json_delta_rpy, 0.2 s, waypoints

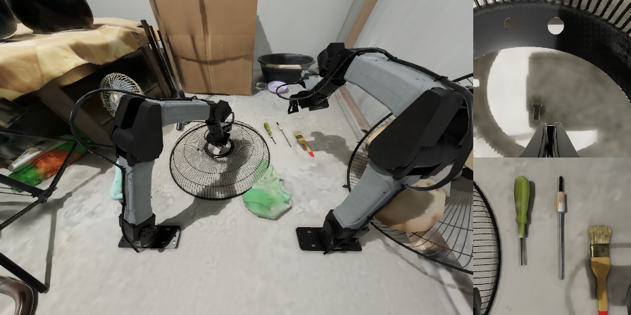R 456 -269 224, 50 11 -86, 22 -98 0, 98. L 399 90 49, 17 -6 -98, -35 -94 0, 6. Camera -69 -3 548, 62 2 -78, 1 -100 -1

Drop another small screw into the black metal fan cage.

{"right": {"position": {"x": 0.0, "y": 0.0, "z": 0.1}, "rotation": {"roll": 0.0, "pitch": -0.1, "yaw": 0.0}}, "left": {"position": {"x": 2.0, "y": -1.7, "z": -28.6}, "rotation": {"roll": 0.1, "pitch": 0.7, "yaw": -0.1}, "grip": 0.02}}
